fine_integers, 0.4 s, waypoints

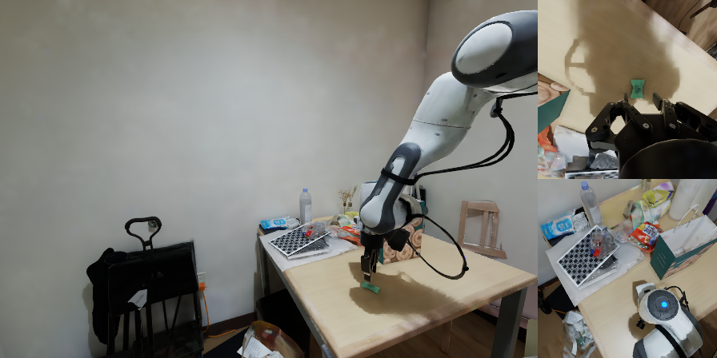R 466 -180 57, 0 0 -100, -17 99 0, 58. Camera 168 479 520, 80 -58 -15, -59 -81 -4
46608,-17998,5667,-2622,31295,5,5832

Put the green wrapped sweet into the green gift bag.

46390,-18056,1162,-2602,31321,-17,5776
